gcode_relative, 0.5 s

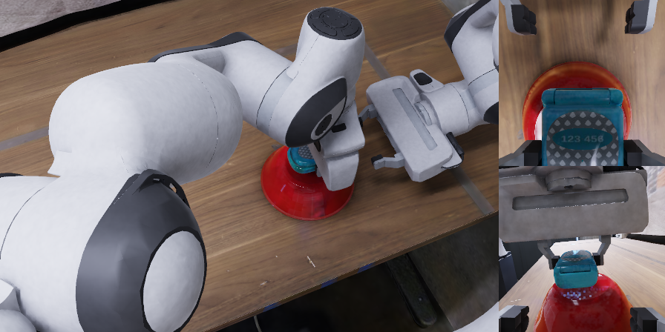R 467 -382 81, 11 97 -21, 99 -13 -9, 77. L 474 -282 96, 0 0 -100, -100 10 0, 52. Camera 22 29 883, 50 -22 -84, -40 -92 0

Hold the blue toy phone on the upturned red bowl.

T1 G91 G1 X5.4 Y30.8 Z-4.2 A1.0 B-3.8 C2.3 S78.0
T2 G91 G1 X4.9 Y3.5 Z-12.0 A0.1 B0.3 C0.5 S49.9
